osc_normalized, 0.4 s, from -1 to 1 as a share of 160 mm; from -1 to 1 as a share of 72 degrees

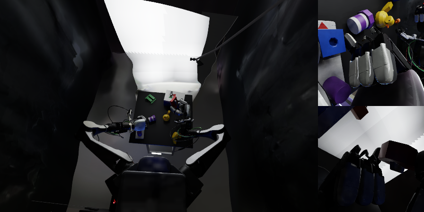R 495 -101 167, 47 73 50, -84 54 0, 55, tips 39 112 69, 42 31 76, 23 74 5, 38 72 -10, 49 71 -26. L 400 164 51, 33 1 -94, 2 -100 -1, 36, tips 33 -102 75, 34 -40 77, 17 -76 7, 31 -76 -4, 42 -80 -24. Camera -171 -5 1272, 51 2 -86, 4 -100 0

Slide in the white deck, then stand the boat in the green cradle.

[0.002, -0.003, -0.007, -0.006, -0.008, 0.000, 0.78, 0.000, 0.000, 0.000, 0.000, 0.000, 0.000, 0.000, 0.000, 0.000, 0.000, 0.000, 0.000, 0.000, 0.000, 0.000, 0.098, -0.130, 0.256, -0.099, 0.147, 0.069, 1.00, 0.000, 0.000, 0.000, 0.000, 0.000, 0.000, 0.000, 0.000, 0.000, 0.000, 0.000, 0.000, 0.000, 0.000, 0.000]
